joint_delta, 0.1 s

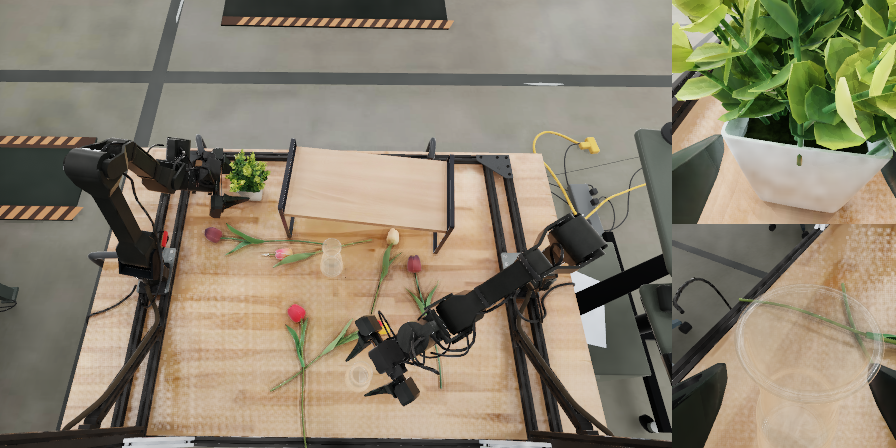R joints 31 103 48 23 -1 0, -233 -46 97, -42 74 -52, 87 50 0, 74. L joints 80 106 27 25 63 51, 253 257 41, 11 -93 -34, -99 -12 0, 81. Camera -310 14 1014, 42 -1 -91, 1 -100 1

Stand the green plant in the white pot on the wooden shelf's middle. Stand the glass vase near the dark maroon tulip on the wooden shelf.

R500500500500500500499 L496502502500497497500
